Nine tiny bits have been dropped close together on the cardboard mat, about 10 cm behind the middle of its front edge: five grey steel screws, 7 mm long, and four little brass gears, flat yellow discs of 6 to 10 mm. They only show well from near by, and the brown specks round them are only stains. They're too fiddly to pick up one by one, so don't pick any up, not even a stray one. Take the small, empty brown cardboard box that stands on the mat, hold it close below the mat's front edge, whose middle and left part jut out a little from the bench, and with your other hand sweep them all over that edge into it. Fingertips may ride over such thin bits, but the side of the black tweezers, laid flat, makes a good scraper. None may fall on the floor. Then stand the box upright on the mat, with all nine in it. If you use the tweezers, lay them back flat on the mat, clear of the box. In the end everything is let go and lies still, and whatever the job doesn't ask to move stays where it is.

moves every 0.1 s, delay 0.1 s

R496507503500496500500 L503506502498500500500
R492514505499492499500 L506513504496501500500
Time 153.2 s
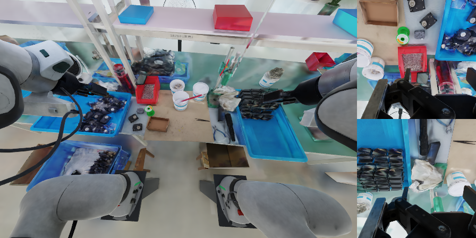C561 R598586315503590544400501504087e576539168 L416583324501589545400498505088e425538176

R486526510499485499500 L510522507492501501500
R481534516499479499500 L515529510490501501500
R477541520499475500500 L519534513488502501500
R475545521498474500500 L523537516486501500500
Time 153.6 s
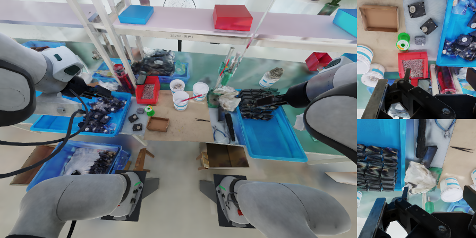C561 R594592317498590543400503491087e579538170 L418590324500592539400497506088e425535180

R475545522497473499500 L524537518486501500500
R476545522497473498500 L525536520486501500500
R478545522498474498500 L525535521486501499500
R479545522498474498500 L525535521486501499500
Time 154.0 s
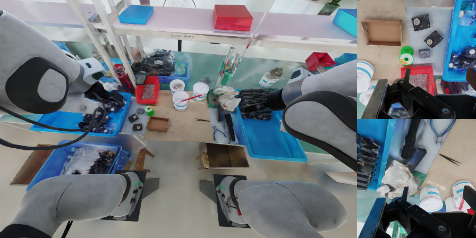C561 R585607322486591538408502461087e590531179 L423603327499597523400496509088e424525193

R479546522498474498500 L525535521486501499500
R478546522497473497500 L525535521486500500500
R478546522497473497500 L526536521486500500500
R478545523497474497500 L526536522486500500500
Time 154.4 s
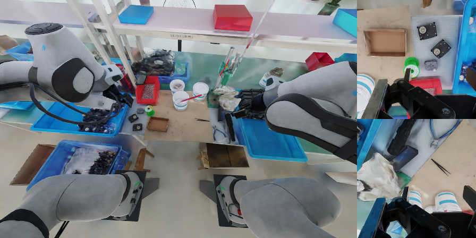C561 R578621326478592531422503437087e598524193 L428615331497600509401496511088e424517210

R479544525498474497500 L526536521486500499500
R479543526498474498500 L526537521486500499500
R480544527498474497500 L526537520485500499500
R480544527497475497500 L526537519485500500500
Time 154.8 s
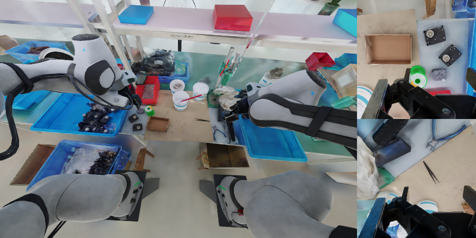C561 R570634330471593523443502418087e602519213 L434626336497600495401497513088e426513229

R481545528497475496500 L526536518485500500500
R481545529498475496500 L526536516484500500500
R483543529499476495500 L524532515485500500500
R486542528499476494500 L522529514486499500500
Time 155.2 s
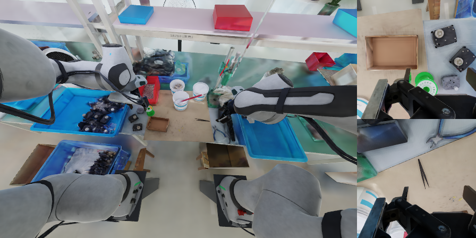C561 R562647334465593511466499406087e597516233 L440638340495598482401498516088e428514248

R491534525500481493500 L519523512489499500500
R495527523500484493500 L517517509490499500500
R500515518500490493500 L513508506493499499500
R503508514500494494500 L510501503496498499500
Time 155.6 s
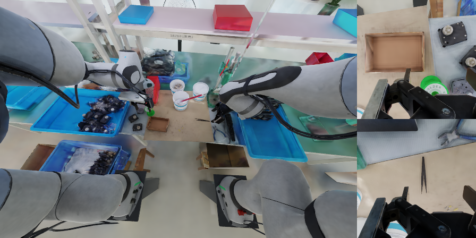C561 R558656339466594506483500402087e580515248 L443646343494596473401499517088e429517260

R505502510500497496500 L508496501498498499500
R502498506 L507494498
R499496504 L506494497
R498496504 L506494497
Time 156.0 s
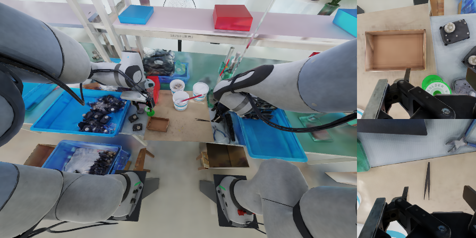C561 R560658340471596505485500401087e570516251 L444646344495596472401499516088e430518263

R498496503 L505494497
R498498502 L503496498
L502497498
L500498499
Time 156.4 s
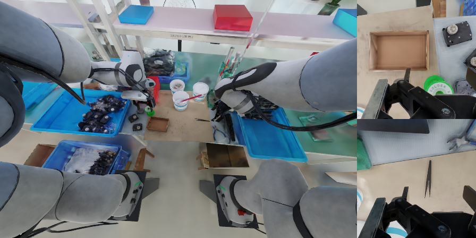C561 R560656341469595505485500401087e571516251 L445645343496596471401500515088e430518263

L499498499
L499498499
L499499499
hold
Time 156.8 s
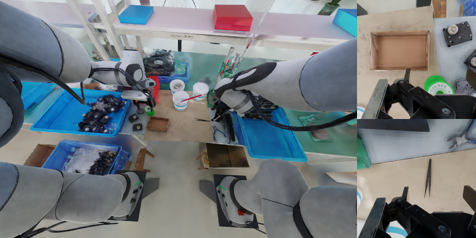C561 R559656341469595505485500401087e571516251 L445645343496596471401500515088e430517263

hold
L499501499
L499501499
L499501498
L499501499
R496517501500501499460 L500516492500500500460
R491533501500501499460 L501531487500499500460
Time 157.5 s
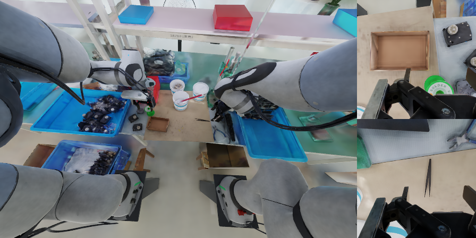C561 R558657341467594506484501401087e567517252 L445645343496595470401500515086e430517263

R491543501499500497460 L502547482500499500460
R495549501497499494460 L504558482501498500465
R499542503497499494467 L504558485501499500480
R500532505498499496477 L504555489501499500491
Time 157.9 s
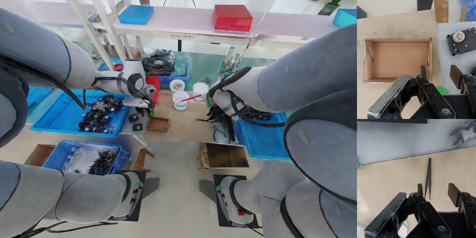C561 R554668340468595506484501401036e555521257 L445657336496595470401500513035e430518265

R500520506499499499487 L503548493
R499512507 L502544495
R499506506 L502531499
R499503506 L503521502
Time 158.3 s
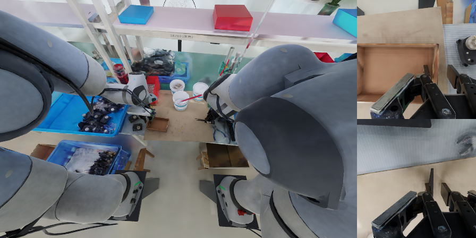C561 R554674341471596504485500401023e547526262 L445669332496595469401500513035e431521270

R499502505 L503512505
R498502504 L503507506
R499502503 L503506507
R499502503 L503506506
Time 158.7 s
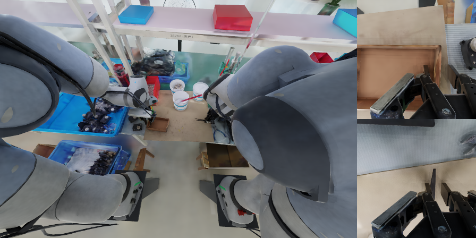C561 R553675341470595505485500401023e547527263 L445671332496595469401500512035e431522272

R500501503 L502506505
R501500503 L501505503
R501500503 L500504502
R501500503 L500502502
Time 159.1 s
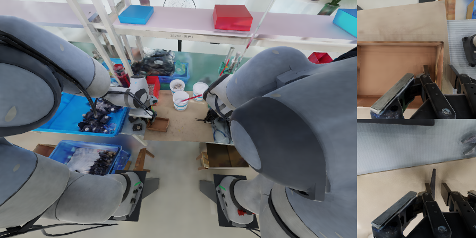C561 R553675341470595504485500401023e547527263 L446672333496595471401500513035e431522272

R501499503
R500499502 L500499502
L500499502
hold
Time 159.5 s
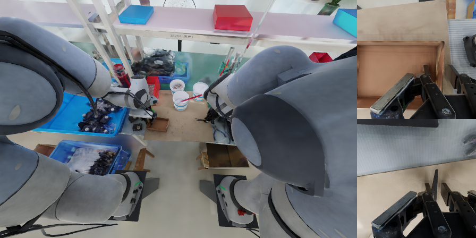C561 R554675342469595505484500401023e547527264 L446672333496596471401500513035e431522273

hold
hold
hold
hold
R500500500500500499476 L499500499500501500464
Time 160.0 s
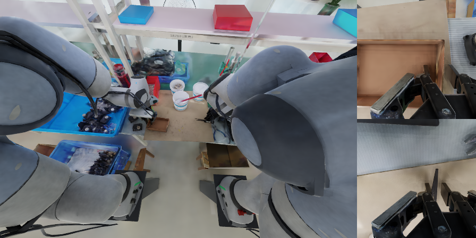C561 R553675342469595505485500401023e547527264 L446672333496596471401500513035e432522273

R500500500500500499476 L499500499500501500464
R500500500500500499477 L499500500500501500467
R500500500500500499491 L499500500500501500482
R500500500500500499492
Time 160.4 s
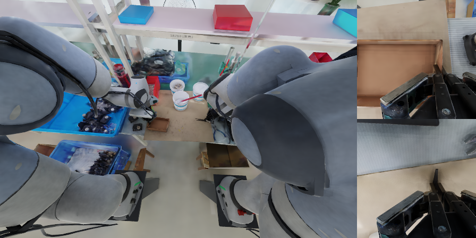C561 R553675342469595505485500401008e547527264 L446672333496596471401500513004e432522273

R500500500500500499492
hold
hold
R499488495 L499486499
R498475491 L499472499
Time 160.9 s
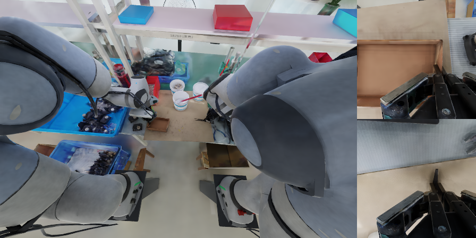C561 R553675342470595504485500401008e547527263 L446672333496596471401500513004e432522272

R478473481500499500492 L508465485
R456473470501498502492 L516459470
R436479467501496504492 L527465451500499500496
R427485468500494504492 L535474434
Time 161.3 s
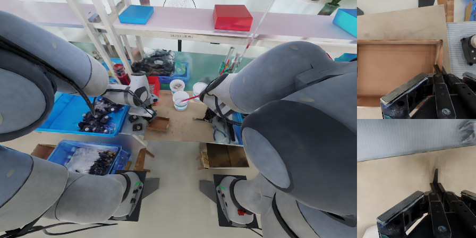C561 R545670339473596504488501401008e548524258 L448666330495595470401499515004e432519267

R429489481500494503492 L539483424501497499496
R435492495499494502492 L540488420501496498496
R456501503500497501492 L538490423502496498496
R474510507 L537491427503496498496
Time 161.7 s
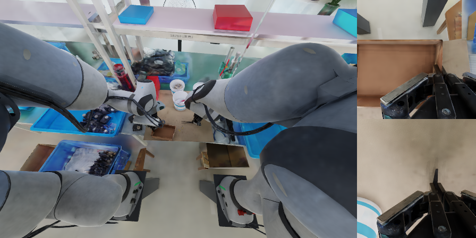C561 R526669335471596502495500400008e548522254 L459664312494595468401499515004e433516256

R492516507 L536491430503496498496
R501519506 L536492431504496498496
R504518506 L533500437504496498496
R503515505 L529508442504496498496
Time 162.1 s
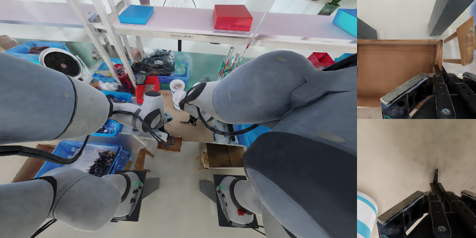C561 R521672335472596501495500400008e544525255 L473663289494594468401499515004e434514244

R501512505 L518523460504496498496
R500509505 L509536476503496498496
R500506504 L503545490502496498496
R500504504 L501553496500495499496
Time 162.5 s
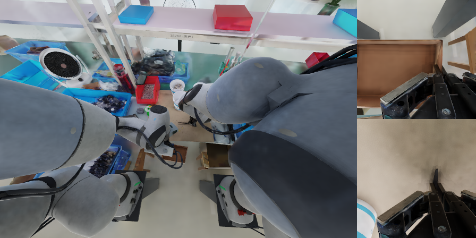C561 R521675335472596501495500400008e542526256 L477669280494596471401499515004e436514242

R500499504 L504550505499496499496
R500496503 L505545513498496499496
R500496503 L506529525499497499496
R500496503 L506516535499497499496
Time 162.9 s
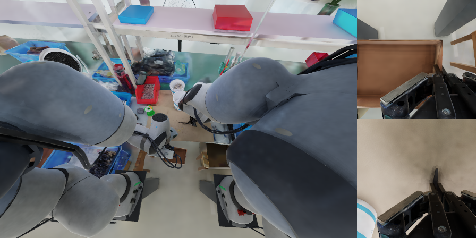C561 R521675336472596501495500400008e542527257 L477683280495596471401499514004e443518258

R500496502 L505506541500497499496
R501497502 L504500542501497500496
R501497502 L501497529
R501497502 L499496516
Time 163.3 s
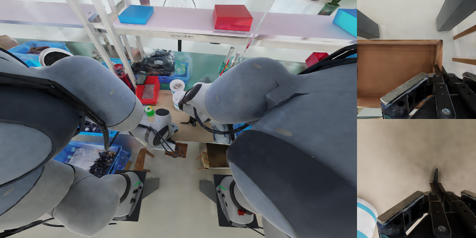C561 R521675336472596502495500400008e542527257 L479686290496596471401500513004e446522267

R501497501 L498497506
R500497501 L497497502
R499497500 L496497501
R498497499 L497497502
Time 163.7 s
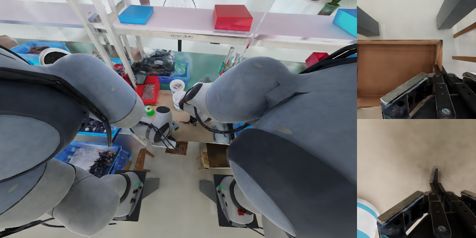C561 R522674337472596502494500400008e542527257 L480686292496596471401500512004e446522268

R498498498 L497497502
R498498498 L498497502
R498498498 L499498501
R498498498 L500498500
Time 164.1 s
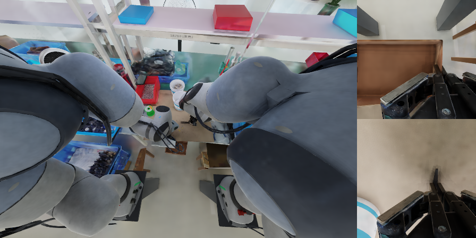C561 R522674337472596502495501400008e542527257 L479686293496595470401500511004e445522268

R498498498 L500498500
R499499498 L500498499
R499500498 L500498499
R500501498 L500498499
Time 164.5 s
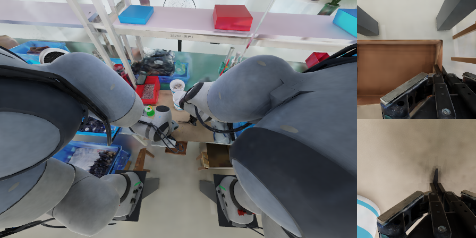C561 R521674337471596502495500400008e542526257 L479686293496595470401500511004e445522268

R501501498 L500498499
R501501498 L500498499
R501501498
R501501498
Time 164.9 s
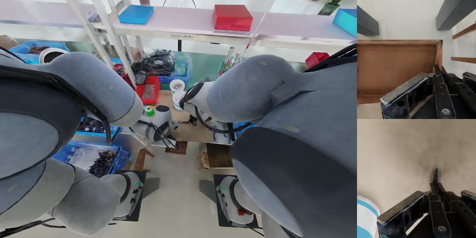C561 R521674337471596502495500400008e543526257 L479686293496595471401500511004e445522268

hold
hold
L499500498
L499500498
